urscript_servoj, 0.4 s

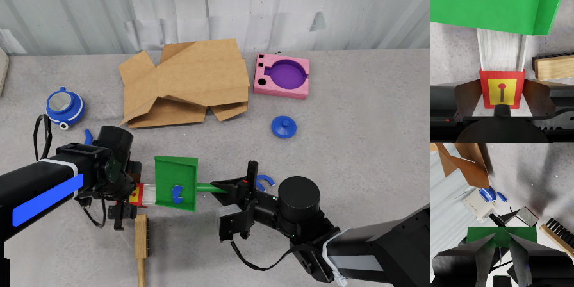R joints 20 101 15 61 -32 -66, 292 -51 136, 53 76 -36, -68 13 -72, 17. L joints -17 116 63 -33 4 -99, 322 138 34, 0 -9 -100, -99 14 -1, 52. Camera 139 -20 740, 38 -6 -92, -12 -99 1
servoj([0.3531, 1.7615, 0.2671, 1.0667, -0.5573, -1.1594]) # right
rq_move(208) # right
servoj([-0.2995, 2.0318, 1.1058, -0.5714, 0.0661, -1.7347]) # left
rq_move(112) # left

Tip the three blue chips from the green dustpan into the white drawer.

servoj([0.4122, 1.7942, 0.1905, 1.2957, -0.4388, -1.2248]) # right
rq_move(255) # right
rq_move(130) # left
